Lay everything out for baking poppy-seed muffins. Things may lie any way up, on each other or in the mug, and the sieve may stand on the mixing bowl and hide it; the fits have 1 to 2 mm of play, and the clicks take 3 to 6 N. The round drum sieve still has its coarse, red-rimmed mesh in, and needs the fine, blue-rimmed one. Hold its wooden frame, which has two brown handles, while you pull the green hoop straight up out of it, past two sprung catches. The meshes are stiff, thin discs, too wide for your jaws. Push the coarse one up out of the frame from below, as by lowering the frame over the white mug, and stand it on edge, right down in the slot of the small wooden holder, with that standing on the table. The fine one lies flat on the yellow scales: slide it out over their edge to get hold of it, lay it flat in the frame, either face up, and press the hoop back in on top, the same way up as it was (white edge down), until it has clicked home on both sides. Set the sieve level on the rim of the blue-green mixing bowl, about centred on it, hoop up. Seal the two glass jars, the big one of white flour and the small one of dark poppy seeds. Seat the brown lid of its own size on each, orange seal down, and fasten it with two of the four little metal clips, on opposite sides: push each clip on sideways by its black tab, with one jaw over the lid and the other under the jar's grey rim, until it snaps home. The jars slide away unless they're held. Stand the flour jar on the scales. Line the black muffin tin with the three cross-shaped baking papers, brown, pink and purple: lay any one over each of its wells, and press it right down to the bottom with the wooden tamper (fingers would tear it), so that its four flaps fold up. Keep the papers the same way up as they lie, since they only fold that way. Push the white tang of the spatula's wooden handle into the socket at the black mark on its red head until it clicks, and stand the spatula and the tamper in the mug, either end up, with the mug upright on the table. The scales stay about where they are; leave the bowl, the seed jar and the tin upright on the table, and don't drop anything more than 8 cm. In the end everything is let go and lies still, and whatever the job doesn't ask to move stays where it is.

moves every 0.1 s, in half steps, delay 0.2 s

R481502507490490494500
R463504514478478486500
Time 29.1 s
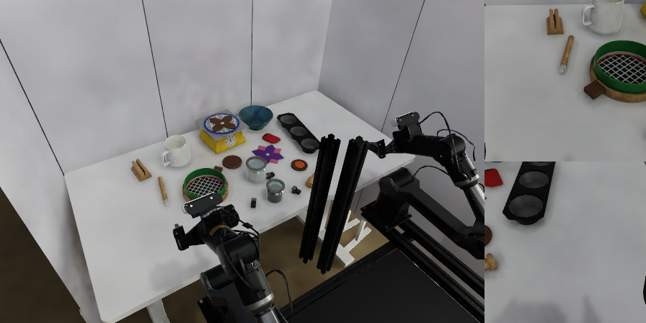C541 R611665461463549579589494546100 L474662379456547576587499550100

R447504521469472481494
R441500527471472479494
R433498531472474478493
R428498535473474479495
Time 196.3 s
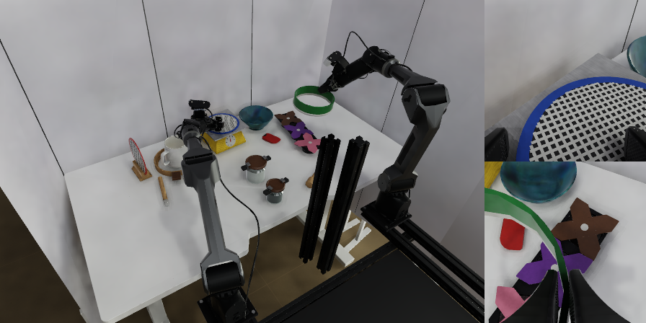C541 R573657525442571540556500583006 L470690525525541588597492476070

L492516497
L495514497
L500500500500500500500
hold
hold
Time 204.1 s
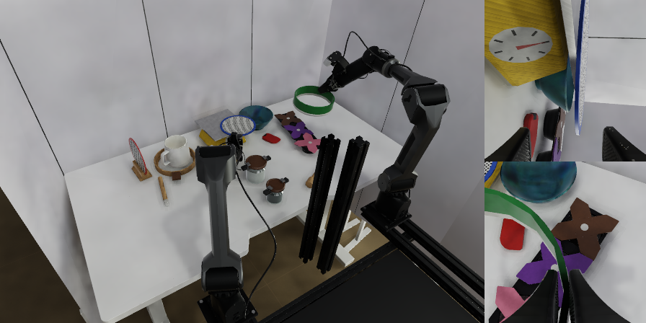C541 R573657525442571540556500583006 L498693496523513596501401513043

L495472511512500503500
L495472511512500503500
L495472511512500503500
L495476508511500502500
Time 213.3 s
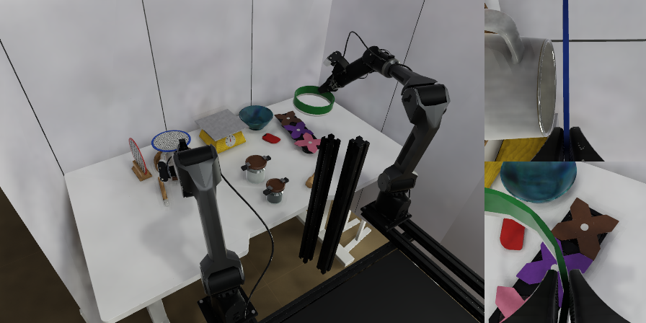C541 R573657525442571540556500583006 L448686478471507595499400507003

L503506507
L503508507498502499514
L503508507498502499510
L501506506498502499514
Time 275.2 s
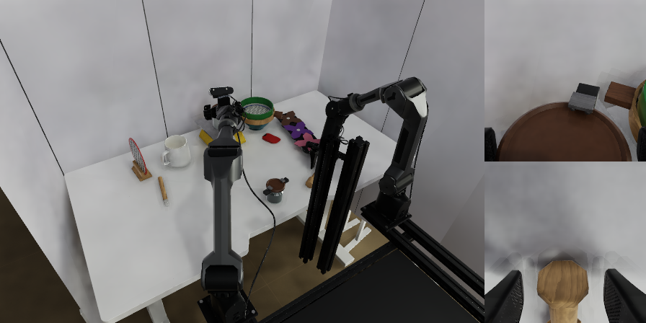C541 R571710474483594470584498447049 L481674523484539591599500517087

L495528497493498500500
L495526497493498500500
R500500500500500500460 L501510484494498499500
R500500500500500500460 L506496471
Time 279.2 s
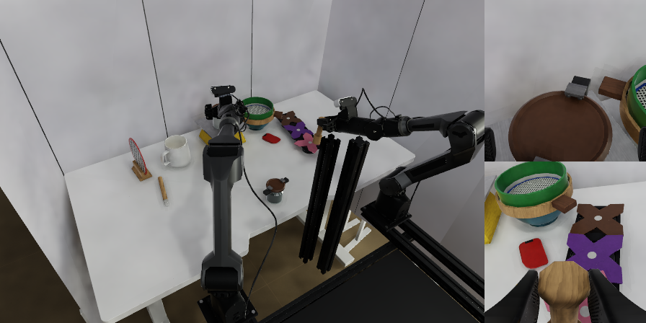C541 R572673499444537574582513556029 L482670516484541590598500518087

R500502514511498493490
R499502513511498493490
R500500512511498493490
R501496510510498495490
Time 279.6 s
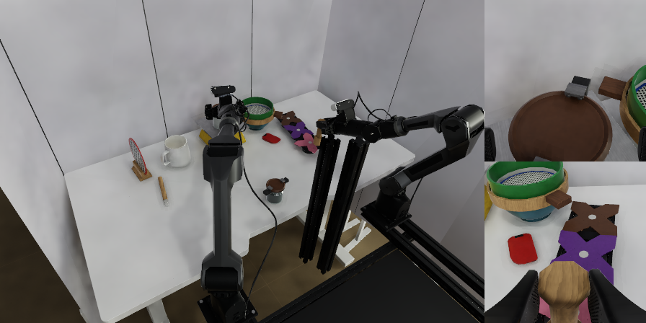C541 R572677501445537575582505557029 L482670516484541590598500518087

R500492507508500498490
R500488507506500501490
R499488506506500501490
R499488506
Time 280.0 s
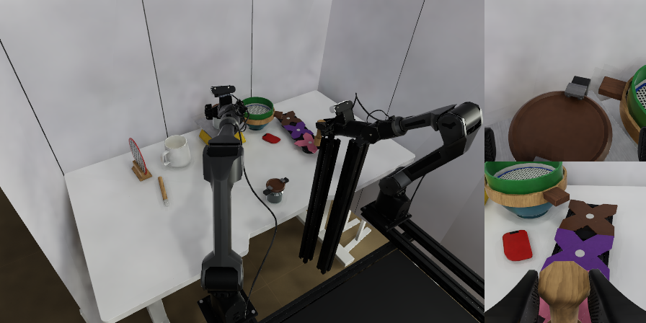C541 R572678501446537575581501558029 L482670516484541590598500518087

R500488504
R500490504
R501492503
R501494503
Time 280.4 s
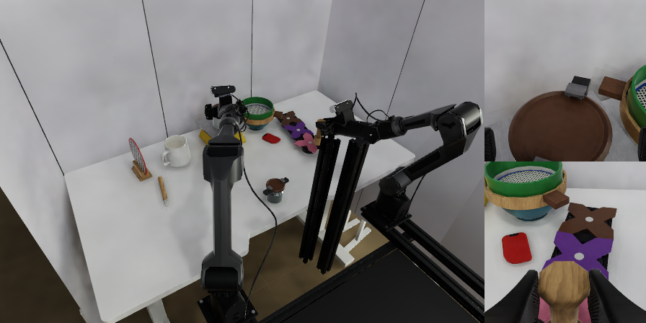C541 R572677502445536576581501558029 L482670516484541590598500518087

R499496502
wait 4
R482498524
R467500550
R468498551502500504490
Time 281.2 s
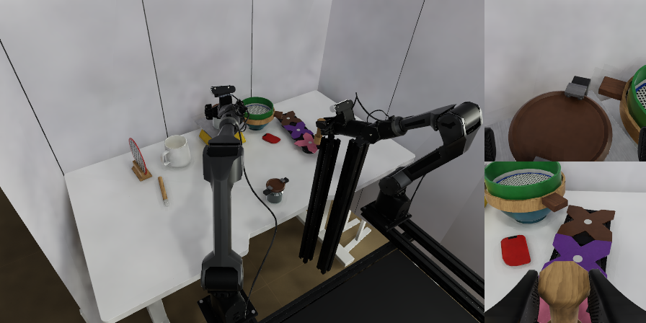C541 R572677502445535576581500558029 L482670516484541590598500518087

R479522534
R489540517
R494550506
R498554496
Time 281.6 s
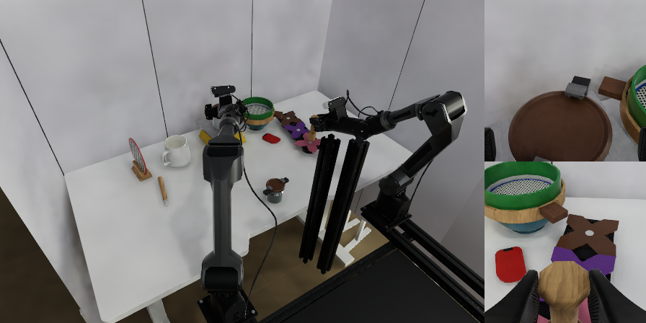C541 R567679509445534576581500558029 L482670516484541590598500518087

R501550491
R501548491
R503546492
R504540493
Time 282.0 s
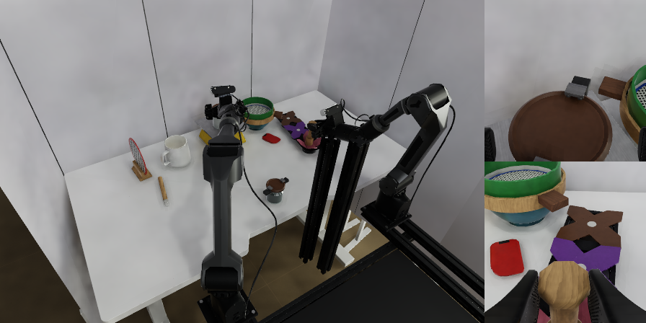C541 R566687510445533577581500558029 L482670516484541590598500518087

R504526493
R504520493
R504520493493500496490
R506520494493500496490
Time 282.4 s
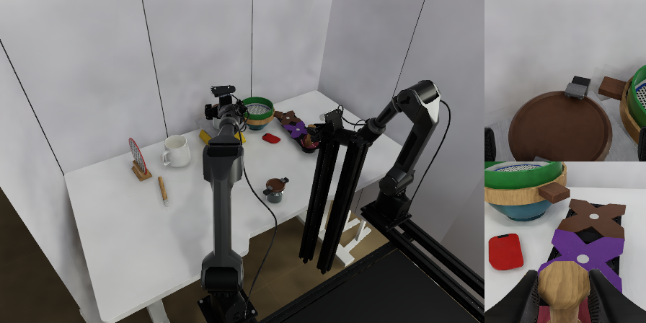C541 R566689510444531577581500558029 L482670516484541590598500518087

R506510494493500496490
R504500493493500496490
R504490493493500496490
R503480495495500497490
R502458497
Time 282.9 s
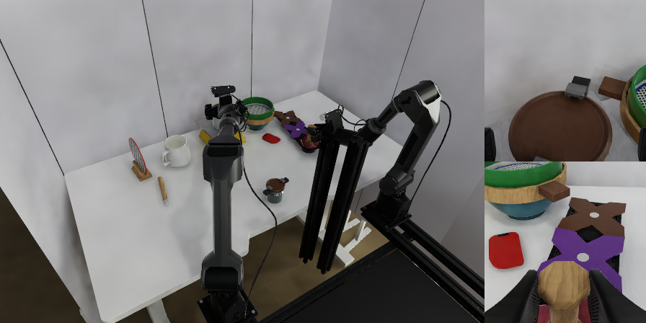C541 R566689509445533576581500558029 L482670516484541590598500518087

R500438500
R500428500
R500428500
R492450528500502500490
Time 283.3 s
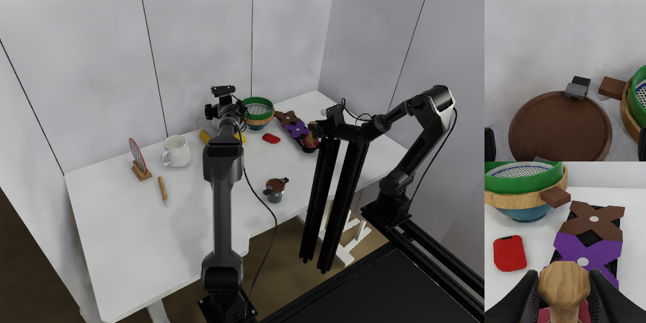C541 R566682509445534576581501559029 L482670516484541590598500518087

R481472557500504500490
R482486552
R479496560500504500490
R475500567500506500490
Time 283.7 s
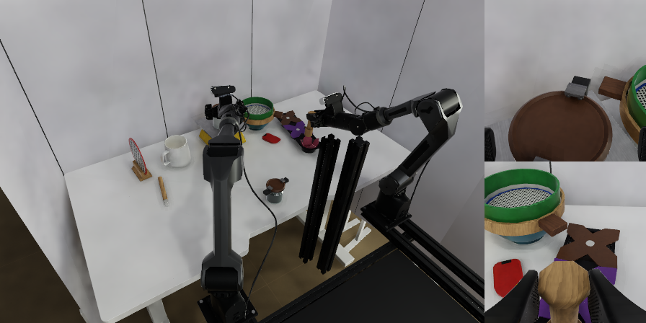C541 R564676515446534577582501557029 L482670516484541590598500518087

R479498556
R480502558
R479506567502506501490
R484522552
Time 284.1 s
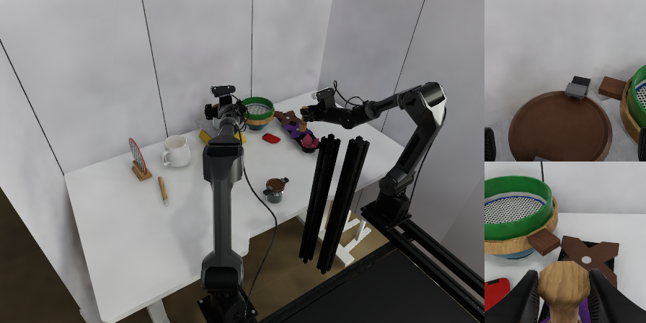C541 R560677523447535577583501556029 L482670516484541590598500518087

R492536528
R501540510
R505540503
R507538500
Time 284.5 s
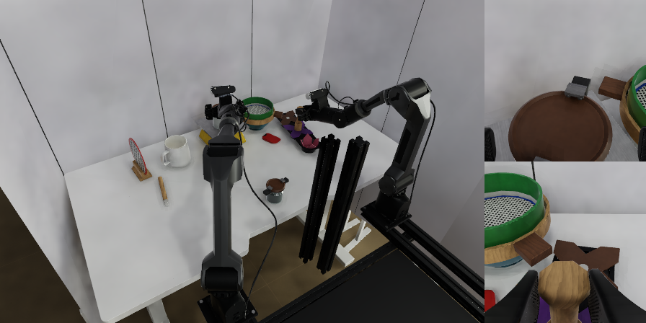C541 R557683530448535578584501555029 L482670516484541590598500518087

R508540498
R508534498
R507528500
R506518499
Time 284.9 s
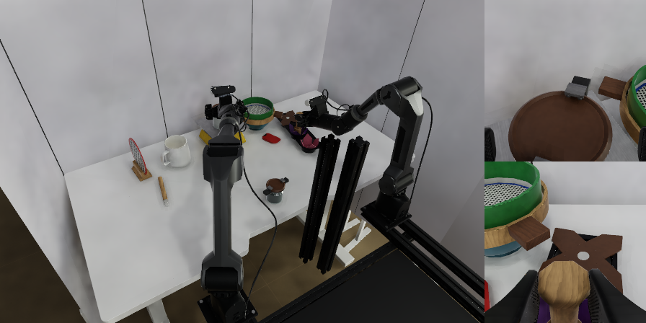C541 R557689530448534579584501555029 L482670516484541590598500518087

R508518498
R508518498495502497490
R507518497495502497490
R507508497495502497490
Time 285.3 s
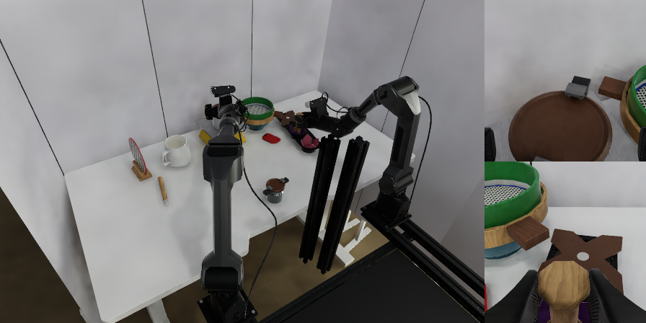C541 R557689530448531579584501555029 L482670516484541590598500518087

R507496497495500497490
R507488497495500497490
R507478497495502497490
R504456498
R502436501
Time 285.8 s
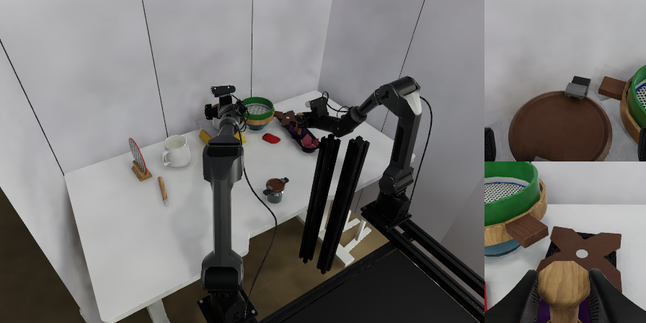C541 R558689530449534579584501555029 L482670516484541590598500518087

R499420502
R497412501
R488436528
R478460557
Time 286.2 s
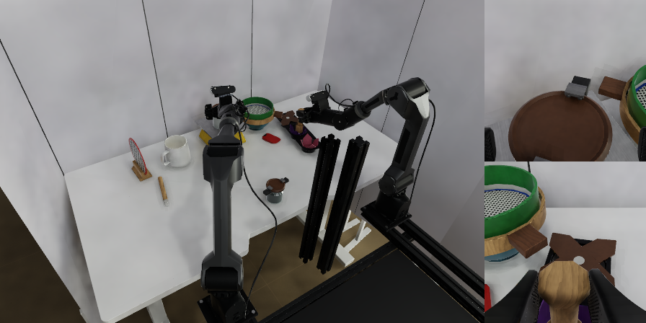C541 R558683530450536578584501554029 L482670516484541590598500518087

R479476553
R479488560502502501490
R475492567
R478488557
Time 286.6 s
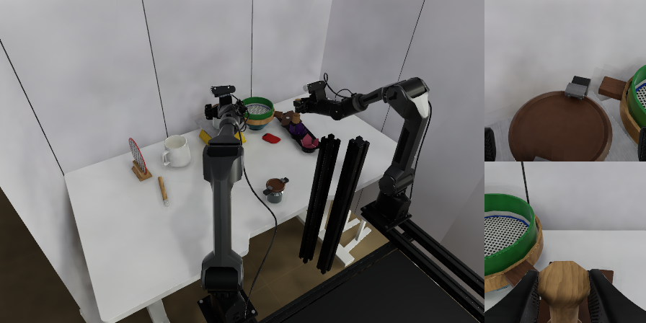C541 R555677538449535579584501554029 L482670516484541590598500518087

R480494558502504501490
R477500563
R484520549
R492534528
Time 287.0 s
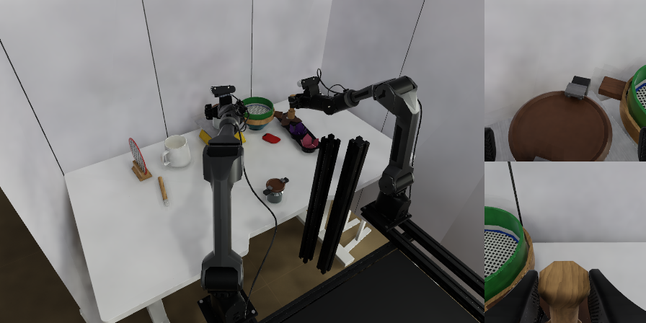C541 R551678547450535579585501553029 L482670516484541590598500518087

R499536509
R501528503
R501528498
R500532496
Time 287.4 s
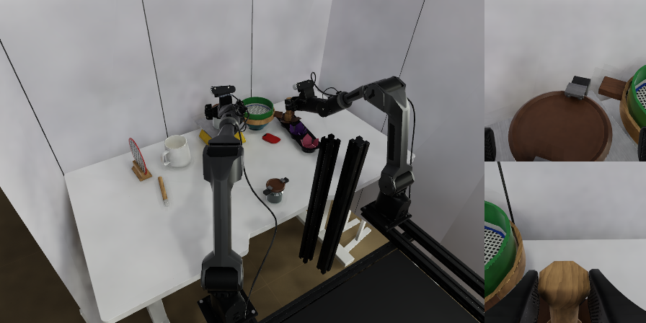C541 R549686551451535580585501552029 L482670516484541590598500518087

R499526497
R501518498
R501516498
R502516497
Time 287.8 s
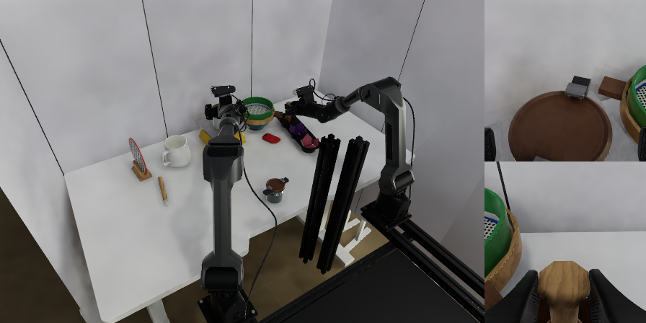C541 R549689551451533580585501552029 L482670516484541590598500518087

R500516496
R501516494
R501504494
R503494495
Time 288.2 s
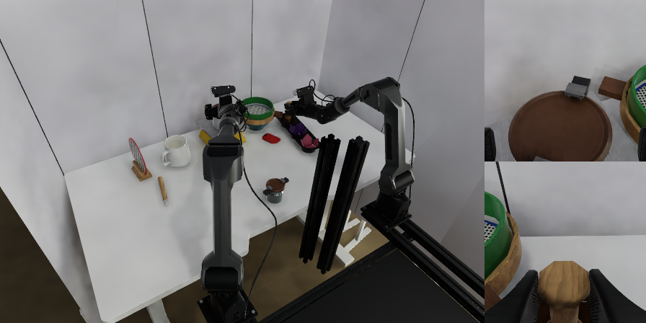C541 R549689551451532581586501552029 L482670516484541590598500518087

R503484495
R503476495
R500454496
R499432497
R498414499
R497402501505500503490
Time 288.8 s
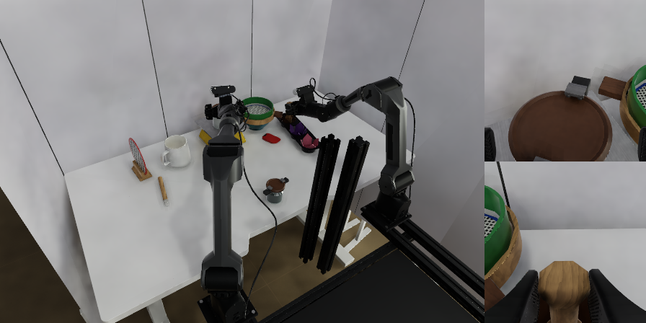C541 R550689550452536580586501552029 L482670516484541590598500518087

R496420502507500504490
R497442501507500504490
R496460500505500503490
R496466500505500503490
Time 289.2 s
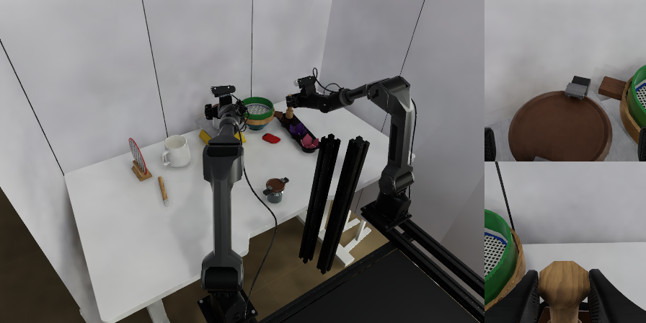C541 R550680551452537580586501551029 L482670516484541590598500518087

R496464500507498504490
R494462501507498504490
R496466502507500504490
R497478501
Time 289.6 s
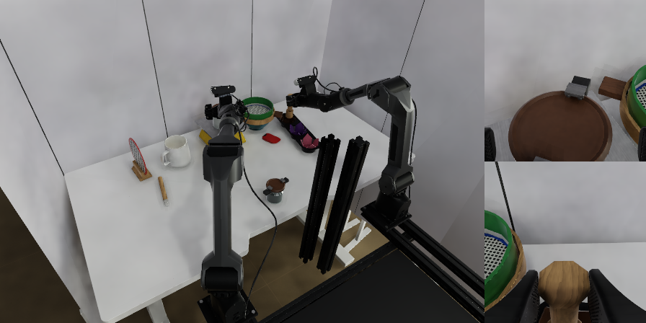C541 R550679550452537580586501551029 L482670516484541590598500518087

R498492499
hold
hold
hold
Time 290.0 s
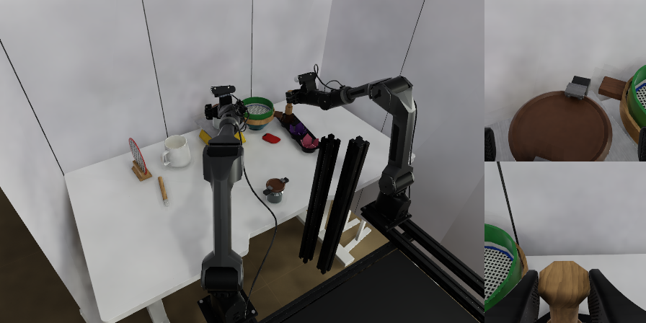C541 R549676551451534580586501552029 L482670516484541590598500518087

R514482481500498500490
R529462461
R537454448498496499490
R533464436497492498490
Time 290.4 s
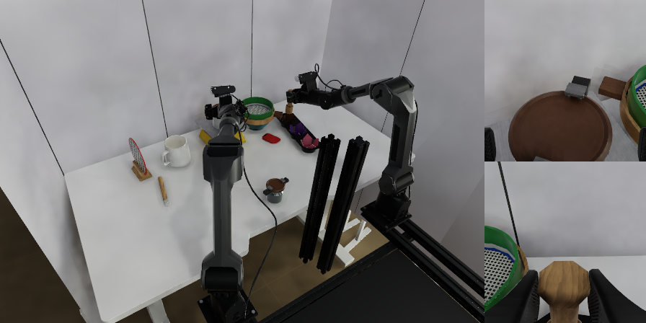C541 R550673549451533580585501552029 L482670516484541590598500518087

R524474428495488497490
R518480422495486497490
R512492446495492497490
R505498442495490497490
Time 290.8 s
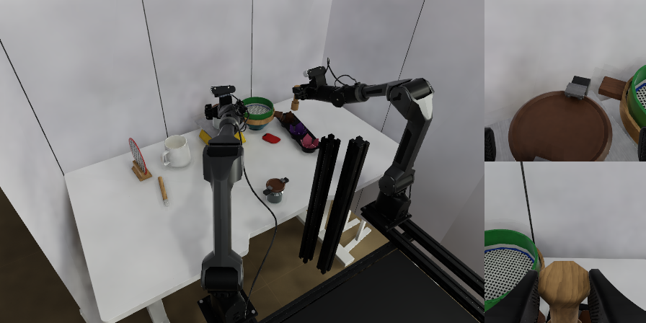C541 R554664538446532578583501556029 L482670516484541590598500518087

R500500432496486495490
R496498415495482497490
R490502411495478497490
R485506411495478497490
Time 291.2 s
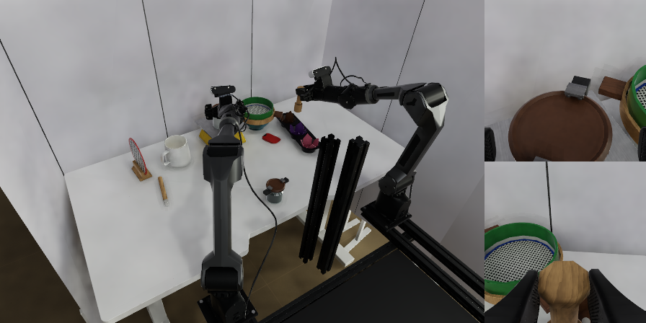C541 R555660528441532574579501562029 L482670516484541590598500518087

R482510411496478495490
R489512441496486495490
R486518444496486495490
R481522436495484497490
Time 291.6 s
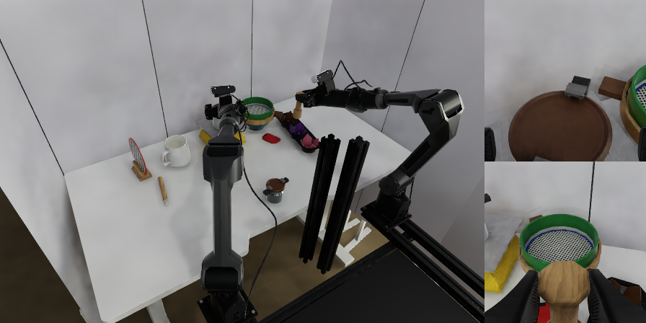C541 R552657514432532566570501572029 L482670516484541590598500518087

R473524422495480497490
R483520444495486497490
R479524447498484496490
R471530441498482496490
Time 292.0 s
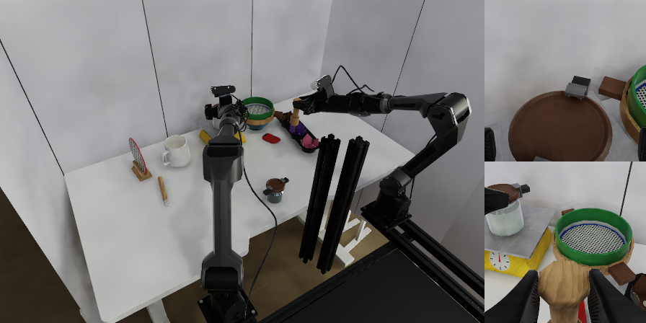C541 R548658503426532559562501578029 L482670516484541590598500518087

R462534429498478496490
R454538431498476499490
R449542438498476499490
R446550443498476499490
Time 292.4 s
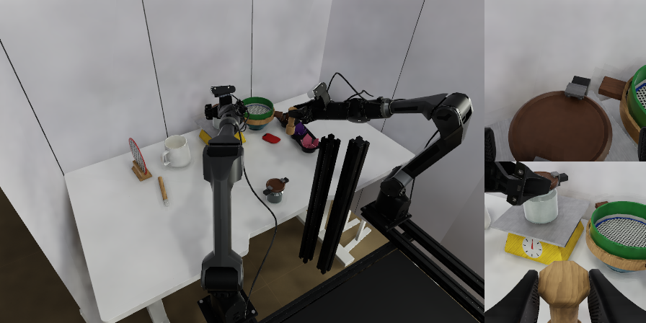C541 R543661493420533550553500585029 L482670516484541590598500518087

R440564456498480496490
R437574468498482496490
R439574476498484496490
R444576496498488496490
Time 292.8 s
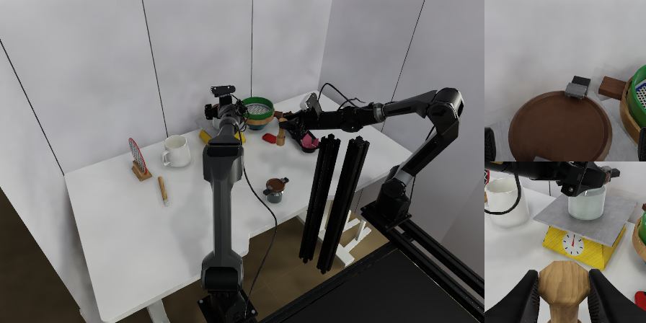C541 R532668484413533538540500592029 L482670516484541590598500518087

R445576513498492499490
R446574525
R464568520
R481564512500498500490
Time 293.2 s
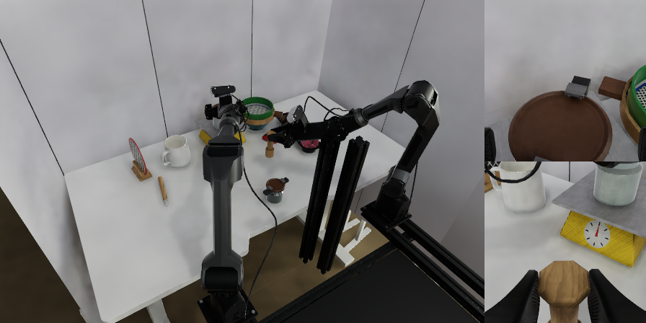C541 R523680484412535532534501594029 L482670516484541590598500518087

R494556506
R501552503
R505540503
R507530504
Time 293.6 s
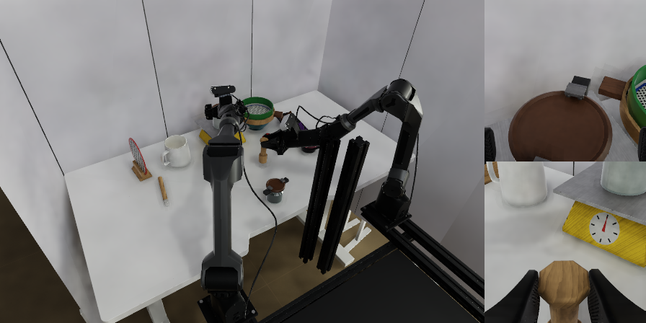C541 R520687485411533531533500594029 L482670516484541590598500518087

R507522504
R508522503
R508522503
R508522503
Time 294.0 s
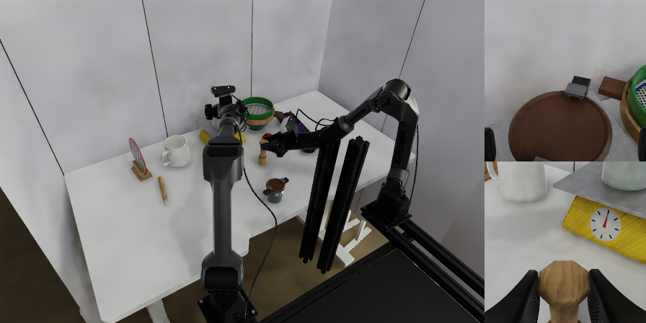C541 R520689485411533531533500594029 L482670516484541590598500518087

R506518501498502496516
R504510500498502499516
R502504501498500499512 L504494493499504502500
L509486489499506502500
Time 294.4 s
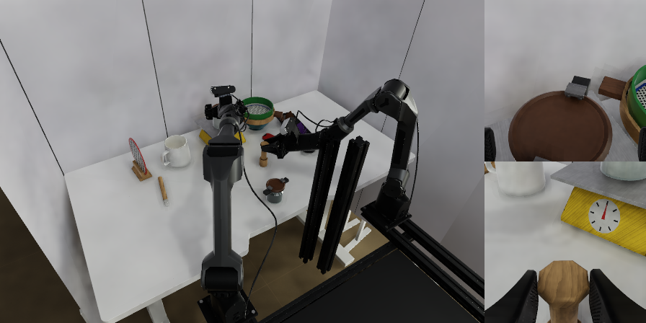C541 R521691485411534531534500594037 L482670516484541590598500518087

R513492494 L516476482497508501500
R526482488 L519466477497510501500
R537472483 L523460474497512501500
R541466483 L522460472496514502500
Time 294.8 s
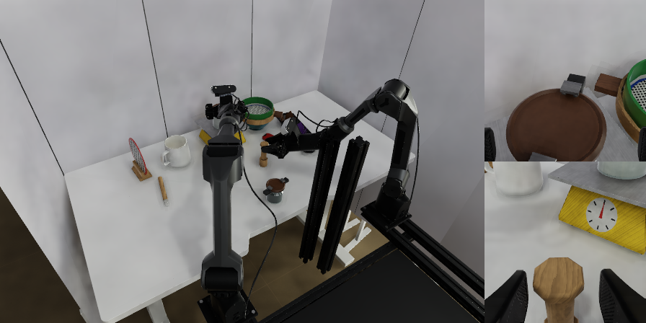C541 R522691485412534532534501594043 L484669515486542589599501515087

R531452507507506497507 L525472468493516503493
R519438531514514497507 L528482466493516503493
R510442537514516497500 L525492471494514501500
R509458557509522489505 L528494466494516501489
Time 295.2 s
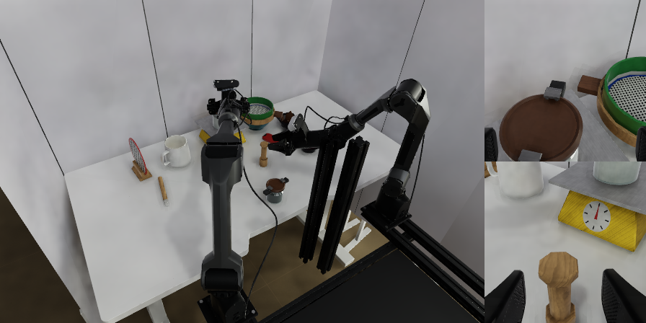C541 R528684485413535534536498593049 L488663511494545589600502506081

R511478573506526480505 L534494460492518502489
R511486559503520480500 L527492468494516501495
R512498557498520480500 L538496458493520503489
R512506560492520479500 L548504445491528504490
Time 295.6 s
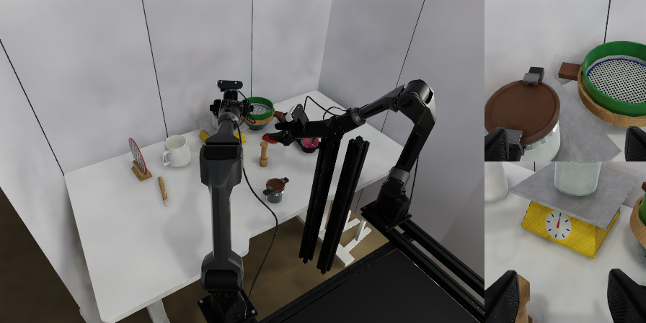C541 R529680493419538545546492589054 L492663506501548588600502498071

R509510557492518479500 L549506444491528504495
R511522559485516479507 L553510441489530503492
R511530559482514477507 L557516439487530501492
R510528556482512479500 L553518441489530503500
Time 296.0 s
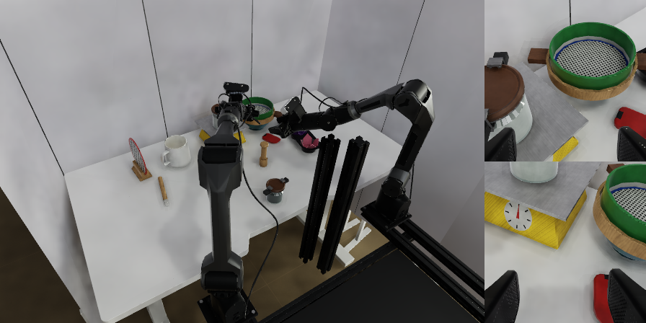C541 R531681503429548552554489584056 L499663499512553584599503484059

R510536551478510482500 L553526441489530503500
R509540550476510482500 L553532441489530503500
R508542547475508484500 L550536442489528503500
R504528531481504488500 L536524457493520500500
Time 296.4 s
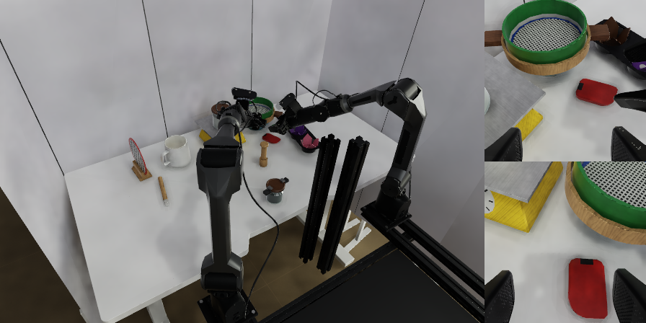C541 R532687512440561551559491580060 L508666490526558577595502468054

R503528518485500493500 L526526469494514501500
R501528513487500494500 L519528477497510501500
R500530512487500494500 L517532477497510501500
R498524511489500495500 L513528482497508501500
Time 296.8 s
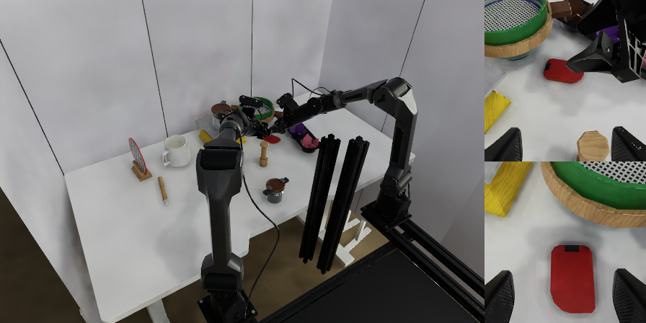C541 R534694518446570546561495579060 L514672483534562570590500456054

R499518509490500496500 L510520487
R499512506492498497500 L506518490500504500500
R497510505492498497500 L506518490
R497510505495498497500 L505518492499504502500
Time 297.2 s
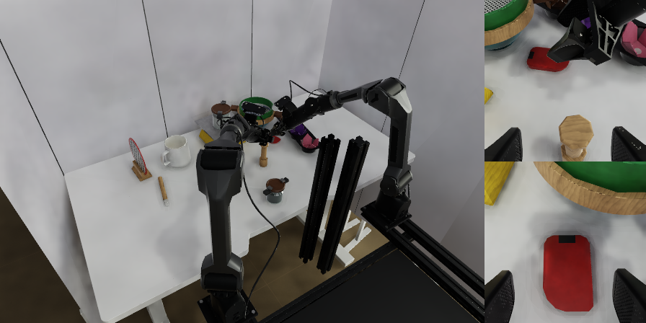C541 R534698520448574543561498579060 L516676481537563568588499452054

R497510505495500497500 L504518490
R498510503494500499500 L505518492
R498504503 L504516493
L500510496
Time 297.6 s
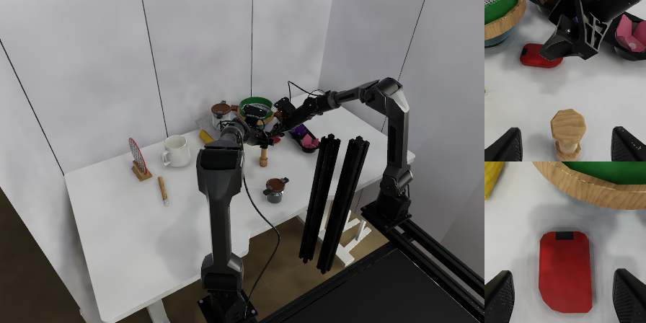C541 R534701521449576541561499579060 L517678479538563567587500451054

R497494501 L499508497
R497494498 L498508496
R497494498 L498508496
R498494499 L498508496
